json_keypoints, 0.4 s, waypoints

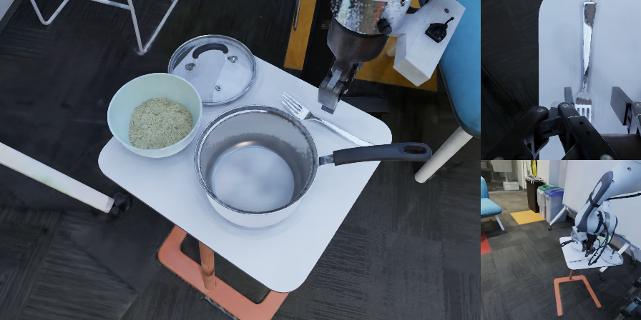R 524 -93 79, 2 0 -100, 83 -56 1, 40. Camera 886 -256 571, -46 1 -89, 3 100 0
{"arm": {"points": [521.7, -93.3, 199.1, 498.7, -76.0, 78.8, 548.9, -109.7, 79.5]}}

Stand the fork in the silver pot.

{"arm": {"points": [531.8, -93.1, 181.9, 506.4, -74.7, 62.1, 556.0, -109.9, 61.6]}}
